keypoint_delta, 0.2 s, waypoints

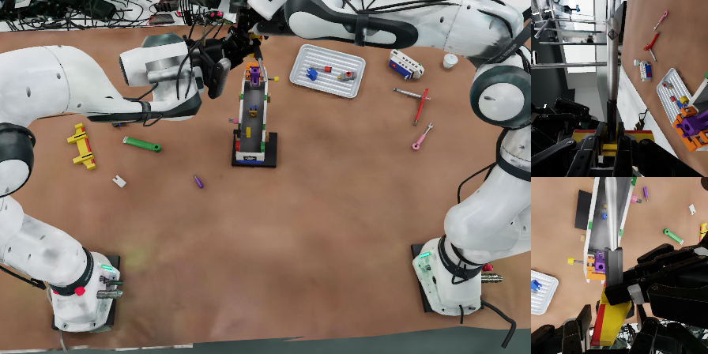R -26 814 809, -32 93 17, -94 -28 -21, 60. L -27 821 775, 82 29 48, -27 96 -12, 20. Camera 1221, 0 90 43, 100 0 0

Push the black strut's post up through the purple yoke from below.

R498500500505502502497500500 L500500500505481502495518498
